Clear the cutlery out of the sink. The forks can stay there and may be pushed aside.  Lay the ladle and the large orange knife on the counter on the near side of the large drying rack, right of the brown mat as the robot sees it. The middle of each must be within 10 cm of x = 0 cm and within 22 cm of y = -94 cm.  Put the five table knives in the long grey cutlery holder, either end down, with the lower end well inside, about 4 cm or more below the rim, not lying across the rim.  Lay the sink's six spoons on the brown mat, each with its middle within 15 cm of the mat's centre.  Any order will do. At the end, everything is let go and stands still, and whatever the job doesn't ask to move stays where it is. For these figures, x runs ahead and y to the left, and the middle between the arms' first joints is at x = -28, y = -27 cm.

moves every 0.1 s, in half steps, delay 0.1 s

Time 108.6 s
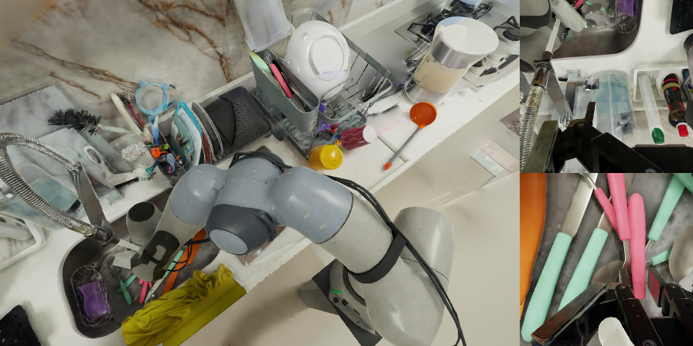C563 R395750279473593475405478519025e497613291 L387609236471588538418497443088e487569124

hold
hold
hold
hold
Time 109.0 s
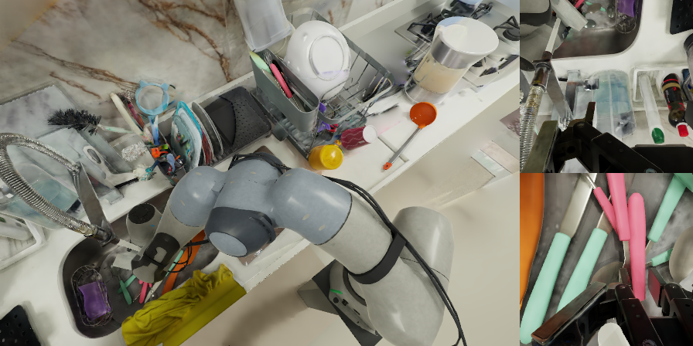C563 R395750279473593476405477519025e497613290 L387609236471588538418497443088e487569124

hold
hold
hold
R503498500500500500475
R503498500500500500475
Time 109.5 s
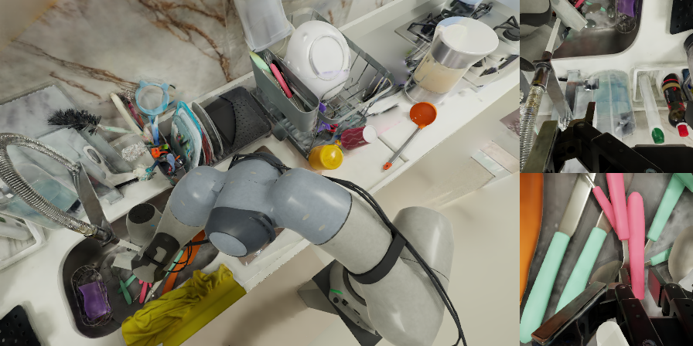C563 R395750279473593476405477519024e497613290 L387609236471588538418497443088e487569124

R503498500500498500477
R503500500498498499488
R503500500498500499488
R503500500498500499488
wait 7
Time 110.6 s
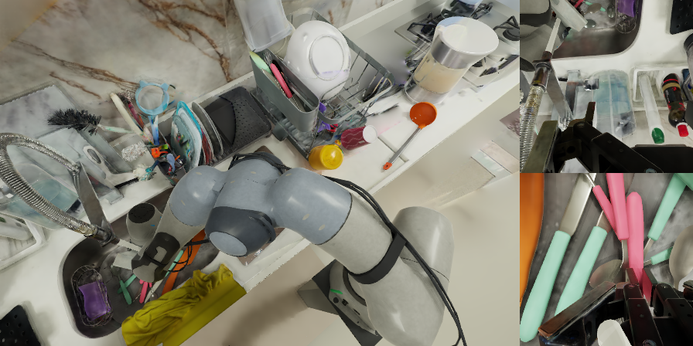C563 R395750280473593476405477519012e497613290 L387609236471588538418497443088e487569124

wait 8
R502478501
R502458501499498504490
R516420509498494509490
R532386517500490513490
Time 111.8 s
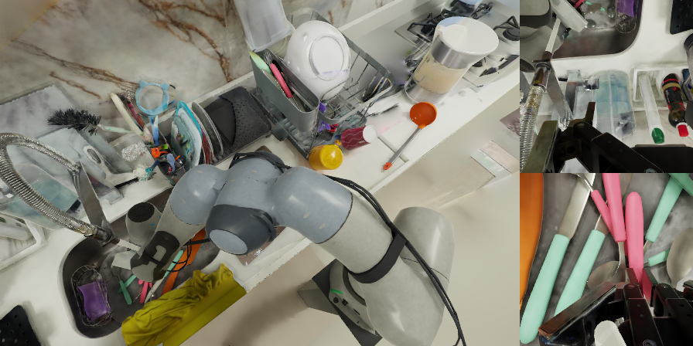C563 R394748279472593475405477520012e498611291 L387609236471588538418497443088e487569124

R572366531514480511490
R609360541528472509490
R633370542539470502490
R644382541542472497490
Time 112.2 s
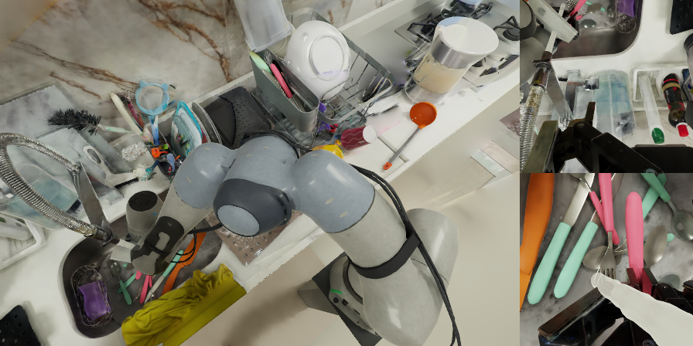C563 R399733284468592477405470511012e503598295 L387609236471588538418497443088e487569124

R636394545539478494490
R624402548536486492490
R607406550530494493490
R596410552526500492490
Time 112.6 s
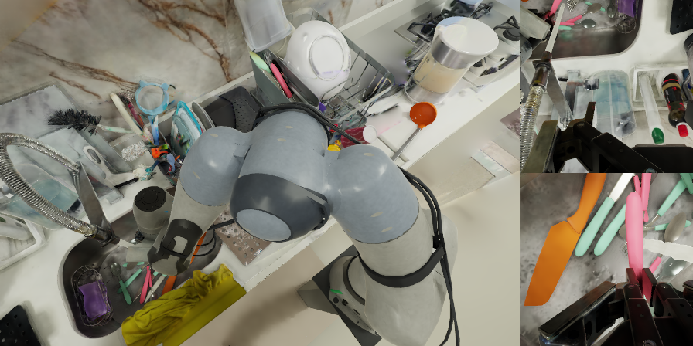C563 R415719289473596489404472496012e511578290 L387609236471588538418497443088e487569124

R588410553520506490490
R584410555517512488490
R581410558513520490490
R582410561510524490490
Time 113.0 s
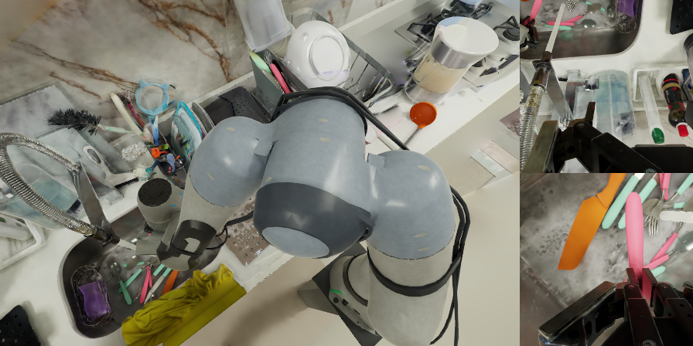C563 R426709297478597497403478496012e519566284 L387609236471588538418497443088e487569124

R585416561506530492490
R585420561500532493490
R595422571492544497490
R603424579484552498490
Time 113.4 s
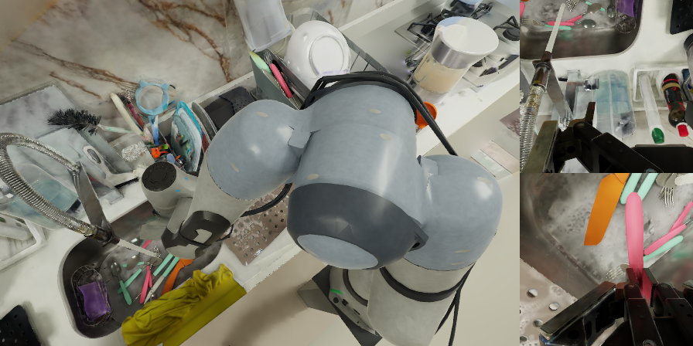C563 R437700306483599501402483508012e528558281 L387609236471588538418497443088e487569124

R613428592477562500490
R618430596470568503490
R627436605463574510490
R630442610456580515490
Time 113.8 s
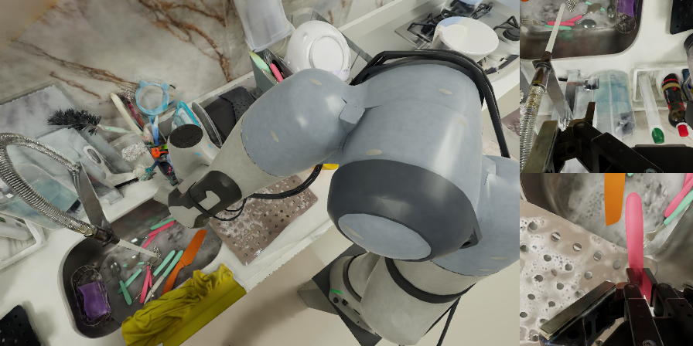C563 R453693320484599493410489541012e539552282 L387609236471588538418497443088e487569124

R619456604457574518490
R607470595458568516490
R574500565469550514490
R542524541479534512490
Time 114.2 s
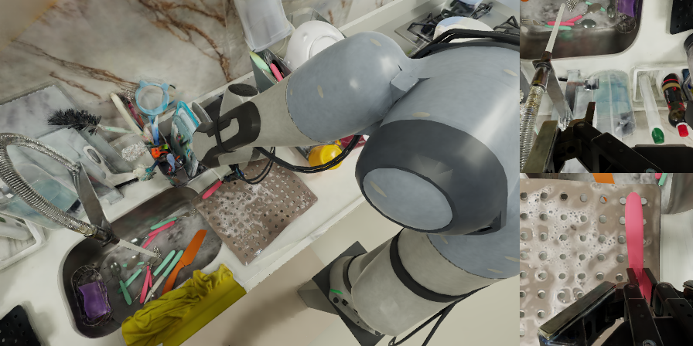C563 R472689337474594478432498574012e547550286 L387609236471588538418497443088e487569124

R510536520488518509490
R495544506494510508490
R490542507498506506490
R488536516502504507490
